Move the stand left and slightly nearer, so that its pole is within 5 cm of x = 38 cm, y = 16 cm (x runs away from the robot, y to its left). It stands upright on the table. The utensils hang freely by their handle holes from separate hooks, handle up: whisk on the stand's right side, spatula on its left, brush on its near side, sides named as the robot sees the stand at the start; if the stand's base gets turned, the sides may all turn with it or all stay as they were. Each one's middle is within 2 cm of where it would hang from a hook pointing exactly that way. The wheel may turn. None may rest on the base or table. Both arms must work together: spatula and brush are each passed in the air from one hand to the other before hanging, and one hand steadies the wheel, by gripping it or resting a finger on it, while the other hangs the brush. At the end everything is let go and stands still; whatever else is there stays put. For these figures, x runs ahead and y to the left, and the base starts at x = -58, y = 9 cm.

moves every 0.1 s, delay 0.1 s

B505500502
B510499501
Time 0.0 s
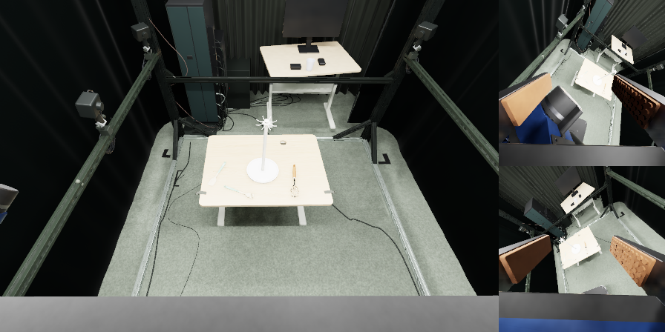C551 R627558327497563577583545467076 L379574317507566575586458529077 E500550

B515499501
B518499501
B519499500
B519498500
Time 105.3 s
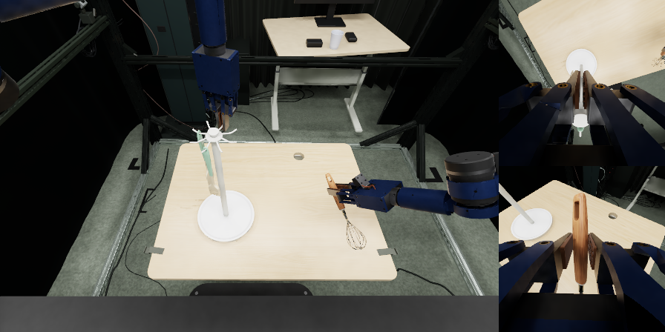C550 R559651353451567556578506562020 L484601365500600501593500462003 E500550

R452484516501487511490
R450481514501486512490
R450477512501485513490
R450474507501483513490
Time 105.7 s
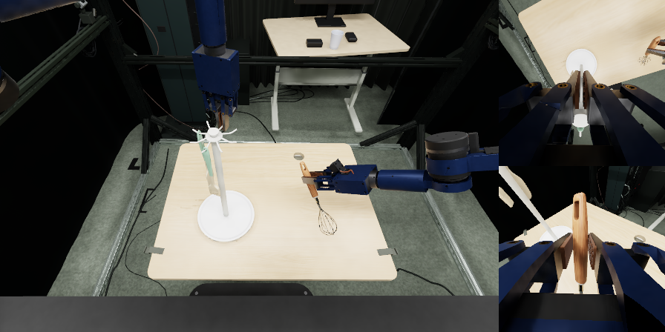C550 R537643358429555543561518577020 L484601365500600501593500462003 E500550

R452471504501482512490
R455469499501482511490
R460468495501481510490
R464467492500481510490
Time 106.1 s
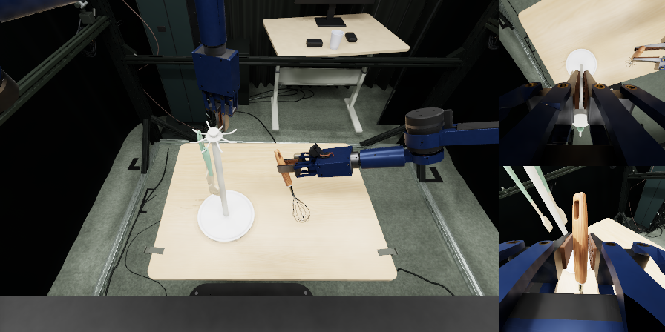C550 R520631358413543524537525589020 L484601365500600501593500462003 E500550

R469467489500482509490
R474468487500482507490
R480470485500483506490
R485473485500484506490
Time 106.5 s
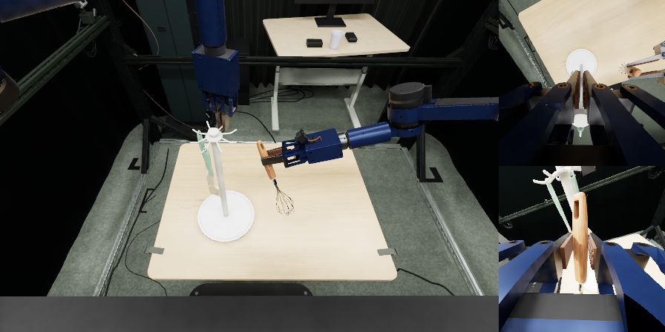C550 R507616352405530495504529596020 L484601365500600501593500462003 E500550

R489476485500485505490
R492478486500486504490
R494482488500488503490
R496486490500491502490
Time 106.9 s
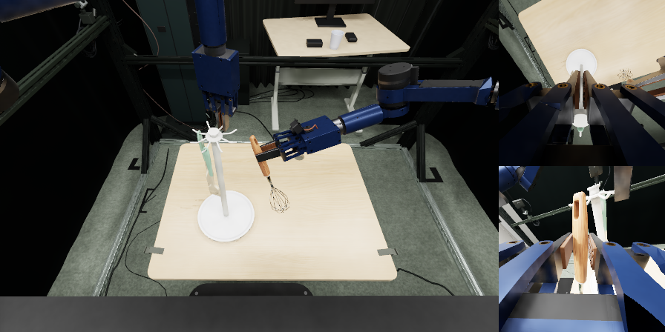C550 R504606346406524475483529594020 L484601365500600501593500462003 E500550

R498490492500494501490
R499495496501497500490
R500498499
hold
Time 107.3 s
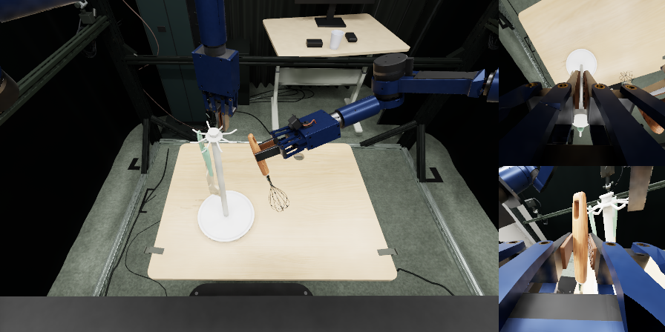C550 R503603344407524470477528593020 L484601365500600501593500462003 E500550

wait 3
R498501500
R495502500
R495502500
R495501500
R496501500
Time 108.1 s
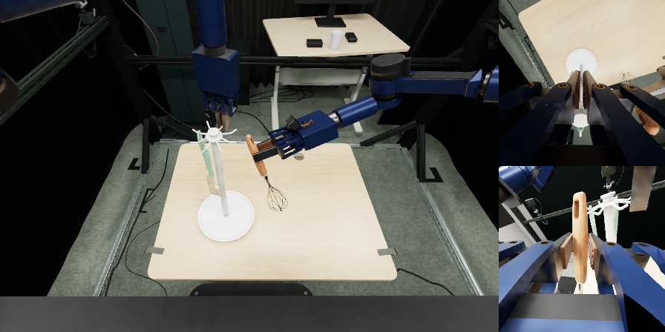C550 R501604343408524470477528593020 L484601365500600501593500462003 E500550

R496502500
R496502501
R497501500
R498501500
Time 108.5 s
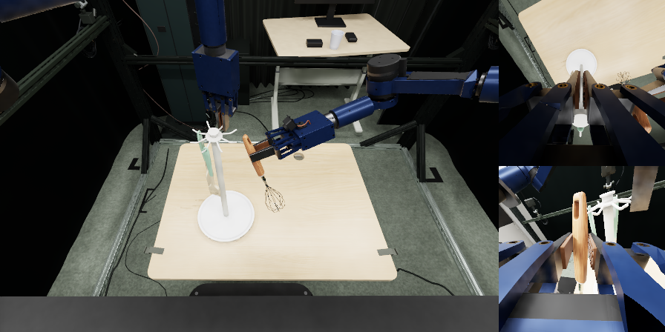C550 R500604344408524470477528593020 L484601365500600501593500462003 E500550

R498501500
R497501500
R497501500
R498501500
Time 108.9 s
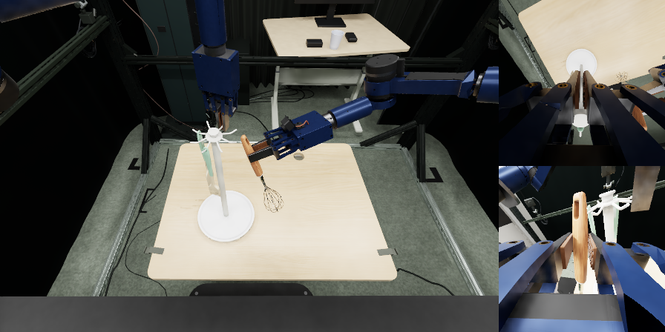C550 R499604344408524470477528593020 L484601365500600501593500462003 E500550

R498502501
R498502501
R498502500
R499502500
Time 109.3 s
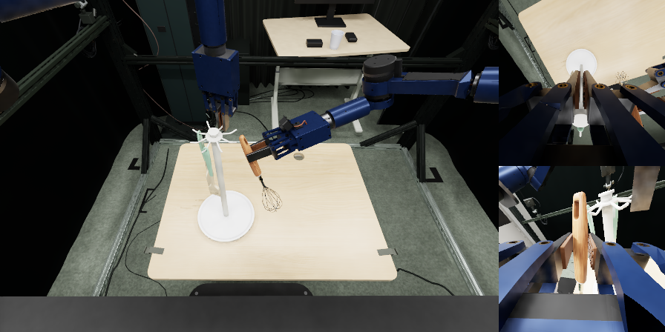C550 R498605344408524470477528593020 L484601365500600501593500462003 E500550

R499502500
R498502501
hold
hold
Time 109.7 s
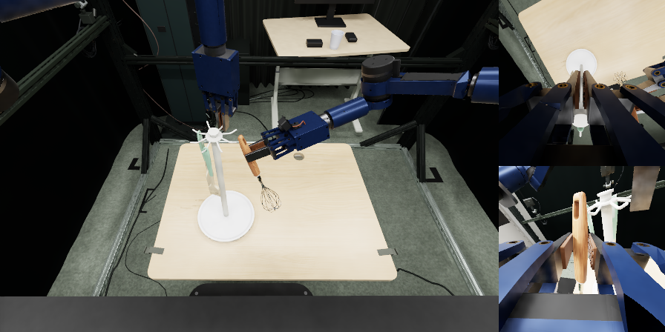C550 R497605344408524470477528593020 L484601365500600501593500462003 E500550

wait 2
R499501501
R498501502
R497502502
R496503501
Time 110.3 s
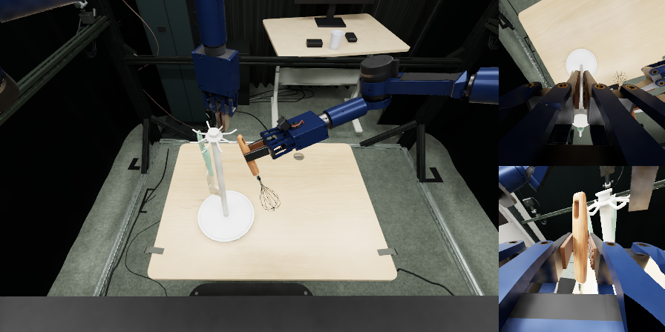C550 R497605345408524470477528593020 L484601365500600501593500462003 E500550

R496504501
R498503501
R498502501
R497502501
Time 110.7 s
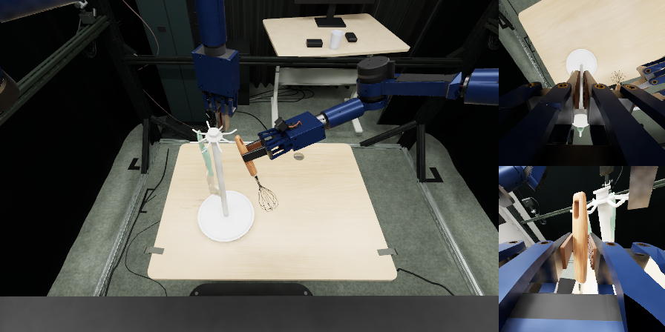C550 R496606346407524470477528593020 L484601365500600501593500462003 E500550

R497502501
R498501501
R498501501
R498502501
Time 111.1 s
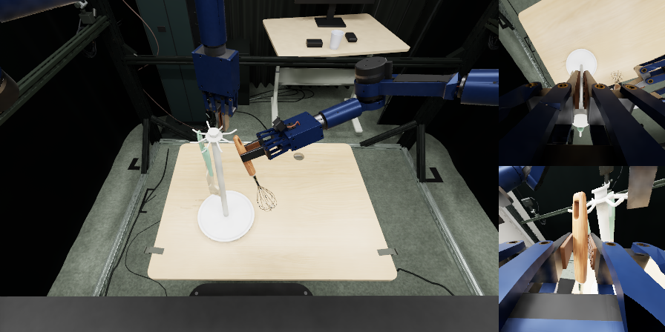C550 R495607346407524470477528593020 L484601365500600501593500462003 E500550

R498502501
R498501500
R497501500
R497502501
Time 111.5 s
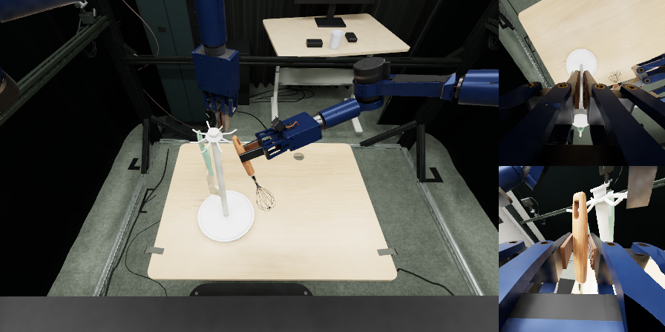C550 R494607346408524470477528593020 L484601365500600501593500462003 E500550

R498502501
R498501501
R498502501
R498502501
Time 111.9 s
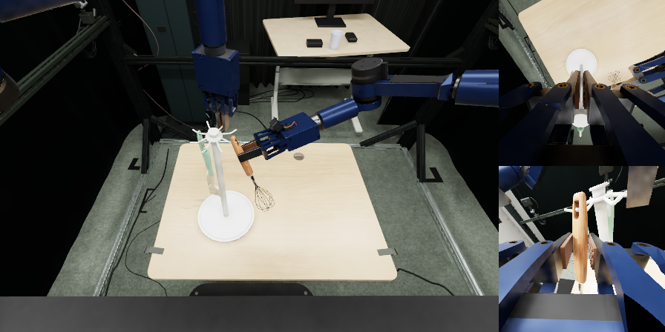C550 R493608347408524470477528593020 L484601365500600501593500462003 E500550

hold
hold
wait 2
R498501500502499506490
R496502500504498511490
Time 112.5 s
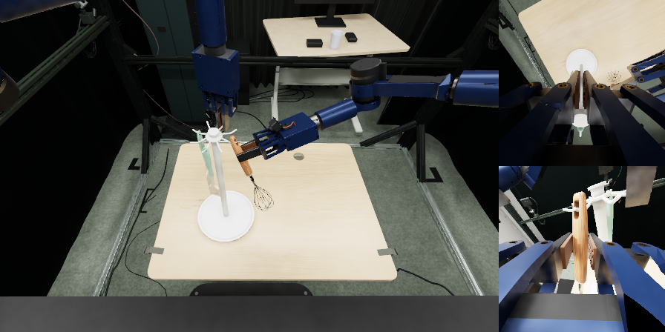C550 R492608347407521470475525594020 L484601365500600501593500462003 E500550

R492505502505499514490
R489505504506500516490
R490505503505500516490
R490505502505500516490
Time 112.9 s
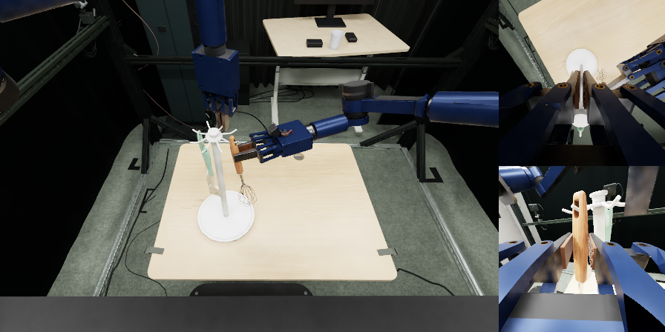C550 R489609348405502470470510595020 L484601365500600501593500462003 E500550

R494505501503500508490
R497504499
R500501500500500500523 L500500500500500500514
R500501500500500500523 L500500500500500500506
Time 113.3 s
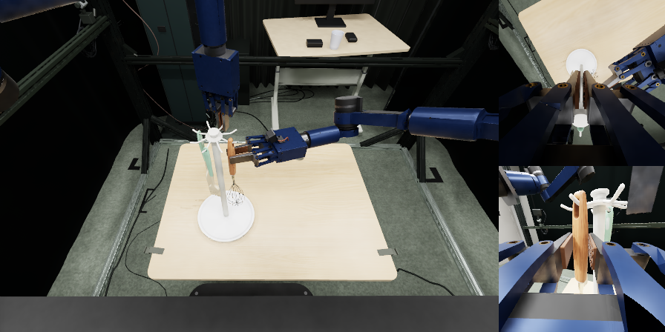C550 R487610348405495469469506595021 L484601365500600501593500462004 E500550

R500501500500500500520
R500500500500500500505
hold
hold
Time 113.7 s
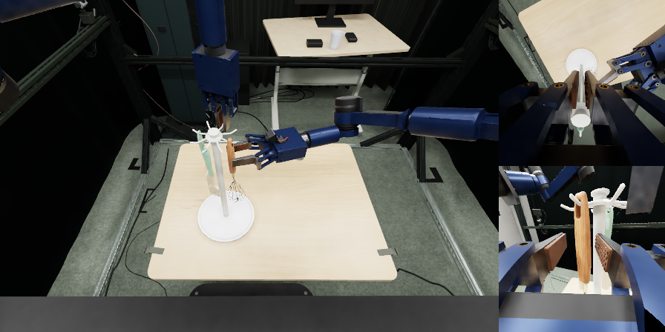C550 R487610348405495469469506595041 L484601365500600501593500462008 E500550

hold
R505498502
R510495503
R512494505
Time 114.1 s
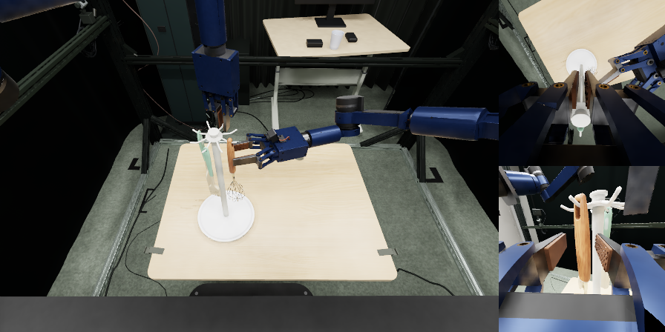C550 R489609349405496470470505595041 L484601365500600501593500462008 E500550

R512493504
R512493504
R512493504
R511494504
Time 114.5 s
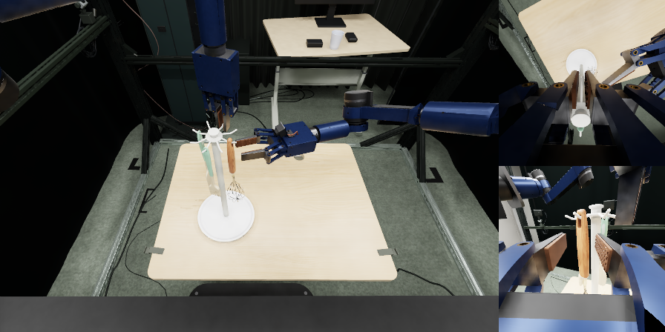C550 R494606350405496470470505595041 L484601365500600501593500462008 E500550

R509495504 L496501501500492500500
R507495503 L493501502500484500500
R506494502 L492500502500482500500
R506494502 L492500501500482500500
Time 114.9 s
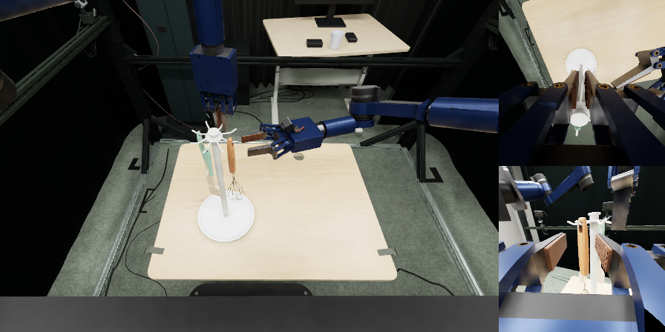C550 R497604352405496470470505595041 L482601365500600501598500481008 E500550

R506494502 L492501501500482500500
R506494502 L491501501500482500500
R506494502 L495499500500490500516
R506494503 L498498500500498500516
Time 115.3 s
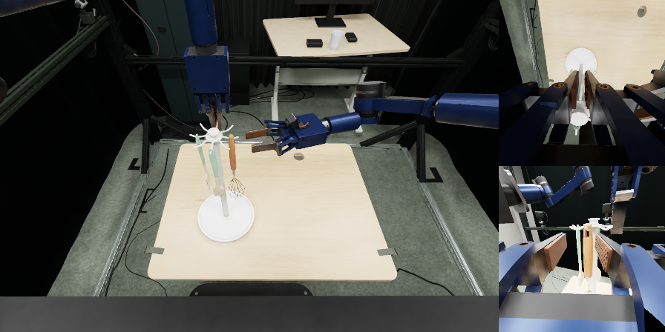C550 R500601352405496470469505595041 L479601365500600500600500505013 E500550

R504496502 L500494500500500500511
R502499501 L500491500
R501499500 L501491500
L500492500
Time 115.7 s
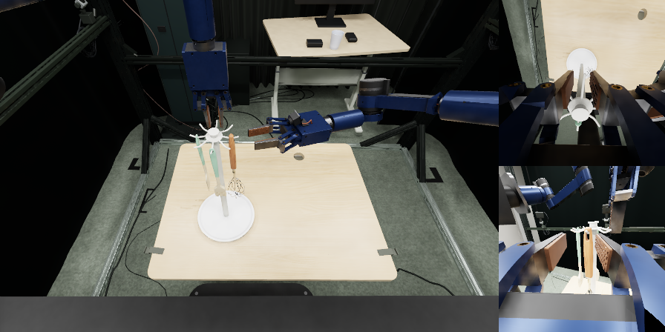C550 R501600353405496470469505595041 L478598365500600501600500505023 E500550

R501499500 L500493500
L500494500
R501500501 L500494500
L500494500
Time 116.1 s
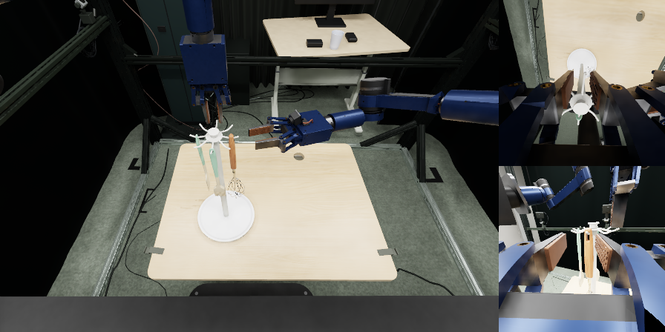C550 R501600352405496469469505595041 L478595365500600501600500505023 E500550

R500500500 L501495500
R500499500 L501496500
L500497500
R501500501 L500497500
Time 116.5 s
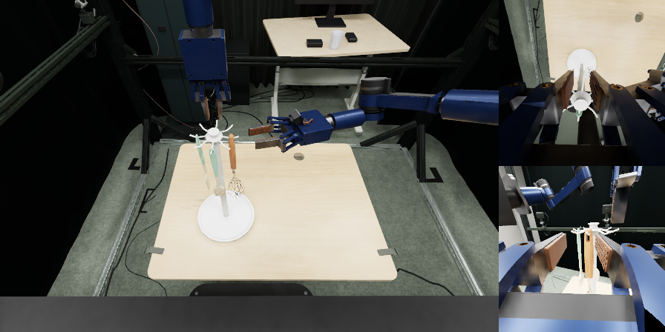C550 R501599353405496469469505595041 L478593365500600501600500505023 E500550

L500497500
L500497500
R500500500 L500497500
R501500500 L500498500
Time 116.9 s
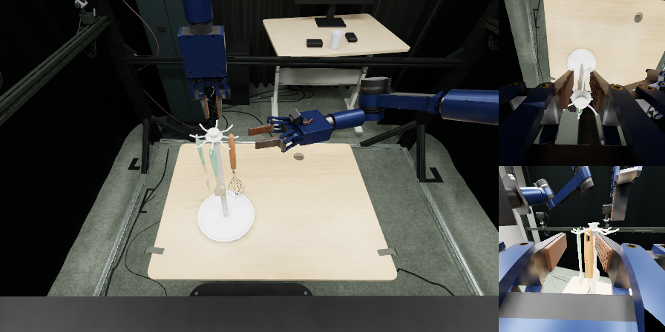C550 R502599353405496469469505595041 L478592366500600501600500505023 E500550

L500498500
L500498499
L501498500
R500499500 L500498500
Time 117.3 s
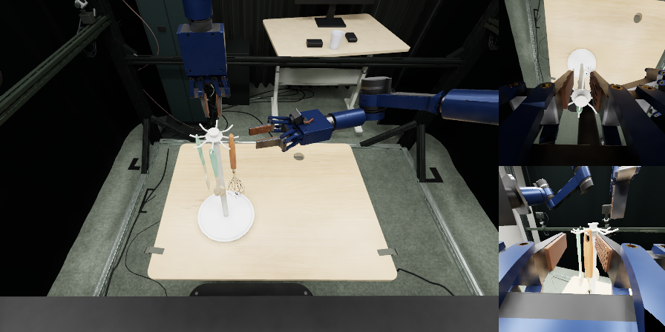C550 R502599353405496470469505595041 L478591366500600501600500505023 E500550

hold
L500498500
L500498500
R501500500 L500498500
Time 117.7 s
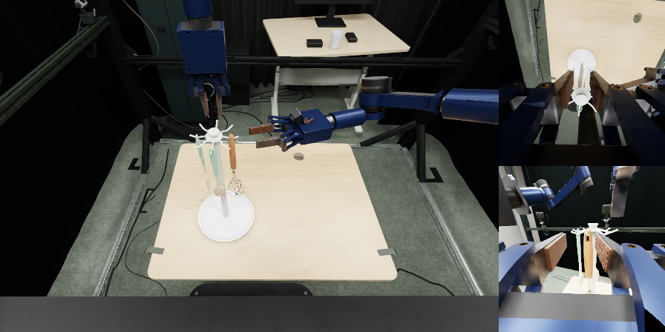C550 R502599353405496470469505595041 L478590365500600501600500505023 E500550

hold
hold
hold
hold
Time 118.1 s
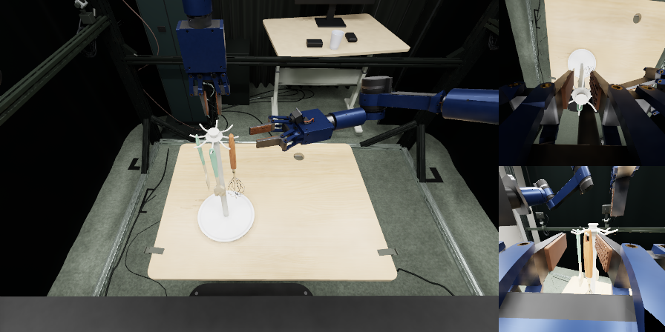C550 R502599353405496470470505595041 L478589365500600501600500505023 E500550

hold
hold
hold
hold
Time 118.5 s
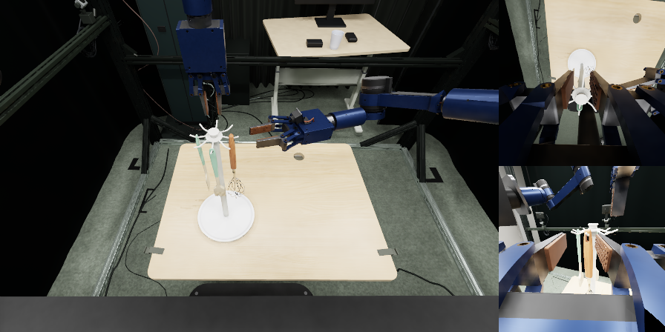C550 R502599353405496470470505595041 L478589365500600501600500505023 E500550

hold
hold
hold
hold
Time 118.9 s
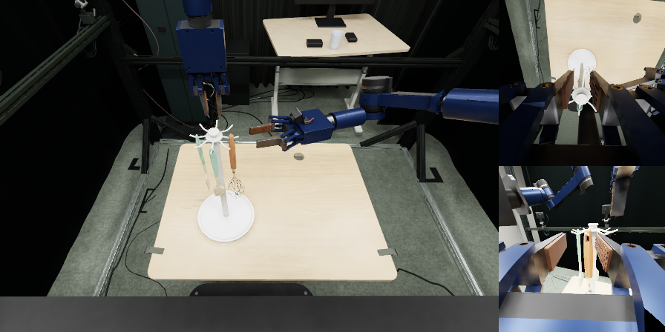C550 R502599353405496470470505595041 L478589365500600501600500505023 E500550

hold
hold
hold
hold
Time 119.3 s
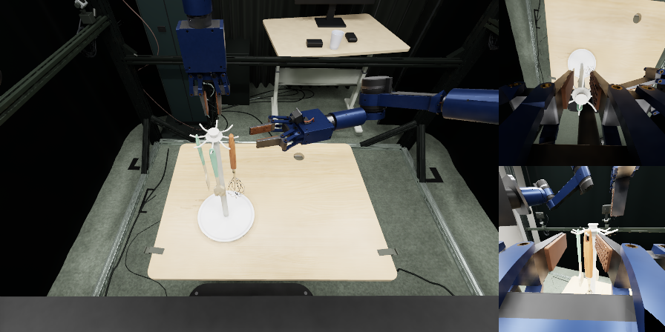C550 R502599353405496470470505595041 L478589365500600501600500505023 E500550

done
